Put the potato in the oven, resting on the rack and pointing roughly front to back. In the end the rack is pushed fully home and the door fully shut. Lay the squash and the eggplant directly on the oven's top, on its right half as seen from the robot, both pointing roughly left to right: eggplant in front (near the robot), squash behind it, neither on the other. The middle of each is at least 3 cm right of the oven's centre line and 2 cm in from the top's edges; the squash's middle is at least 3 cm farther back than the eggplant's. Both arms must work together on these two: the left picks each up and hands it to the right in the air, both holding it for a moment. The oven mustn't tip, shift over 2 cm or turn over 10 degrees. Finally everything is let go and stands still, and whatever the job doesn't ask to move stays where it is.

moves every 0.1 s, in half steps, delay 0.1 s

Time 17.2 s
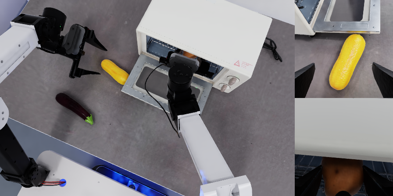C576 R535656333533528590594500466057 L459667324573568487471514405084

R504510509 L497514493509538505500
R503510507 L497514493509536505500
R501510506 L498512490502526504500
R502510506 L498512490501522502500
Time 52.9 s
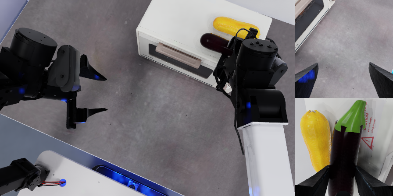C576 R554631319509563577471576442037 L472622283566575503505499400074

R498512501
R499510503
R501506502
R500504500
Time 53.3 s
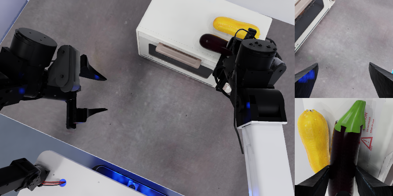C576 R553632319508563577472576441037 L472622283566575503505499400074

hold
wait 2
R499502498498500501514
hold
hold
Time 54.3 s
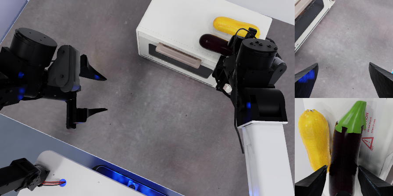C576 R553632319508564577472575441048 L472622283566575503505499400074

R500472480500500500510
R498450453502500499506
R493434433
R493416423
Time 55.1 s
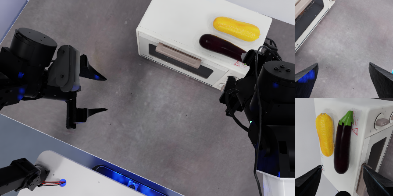C576 R552614298507564576472575440060 L472622283566575503505499400074

R500474480
R501492497
R502492499
R500490500
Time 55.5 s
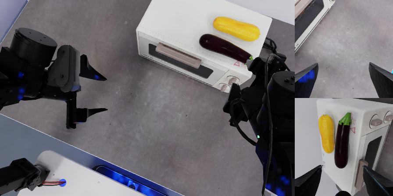C576 R552611293508565576472574439060 L472622283566575503505499400074

R500488500
R500488500
R502488499
R500490500
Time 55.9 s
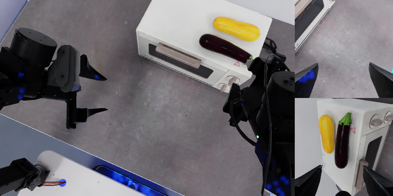C576 R552611293508564576472575440060 L472622283566575503505499400074

R500496500
hold
hold
hold
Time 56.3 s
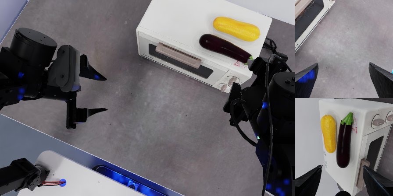C576 R552610293508563577472575441060 L472622283566575503505499400074

hold
hold
hold
hold
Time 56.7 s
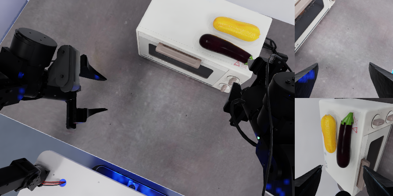C576 R552610293508563577472576441060 L472622283566575503505499400074

hold
hold
hold
hold
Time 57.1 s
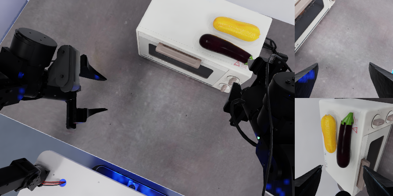C576 R552610293508563577472576441060 L472622283566575503505499400074

hold
hold
hold
hold
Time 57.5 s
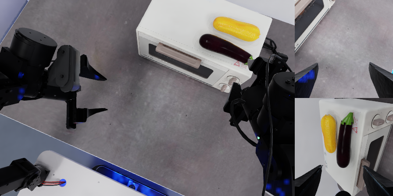C576 R552610293508563577472576441060 L472622283566575503505499400074

done
